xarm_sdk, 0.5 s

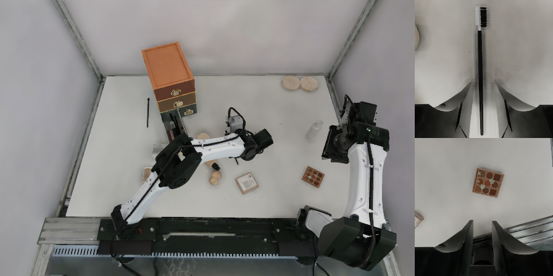R 202 -374 196, 40 -14 -91, -33 -94 0, 23. L 326 -81 20, 67 20 -71, 28 -96 0, 27. Camera -171 12 940, 51 2 -86, 1 -100 -1
right.set_servo_cartesian([202.0, -373.9, 196.0, -180.0, -25.1, -19.2])
right.set_gripper_position(230)
left.set_servo_cartesian([326.2, -80.5, 20.5, -180.0, -44.7, 16.5])
left.set_gripper_position(271)

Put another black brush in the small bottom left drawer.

right.set_servo_cartesian([201.9, -373.9, 196.1, -180.0, -25.1, -19.2])
left.set_servo_cartesian([327.7, -77.8, 8.1, -178.1, -44.6, 15.3])
left.set_gripper_position(232)
